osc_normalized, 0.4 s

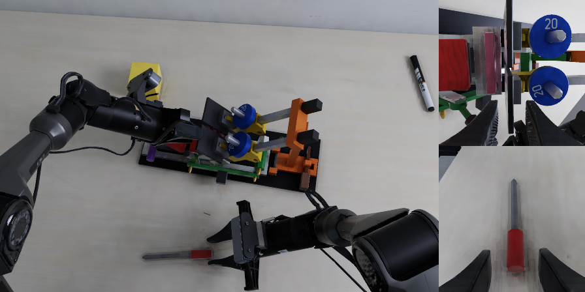R 186 12 32, -16 84 -52, 99 16 -4, 39. L 373 79 149, 13 -77 -63, -6 -64 77, 24. Camera -1 -14 951, 40 4 -91, 10 -99 0

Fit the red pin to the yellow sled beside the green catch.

[-0.013, 0.061, -0.036, 0.000, 0.000, 0.000, 0.21, 0.000, 0.000, 0.000, 0.000, 0.000, 0.000, 0.50]
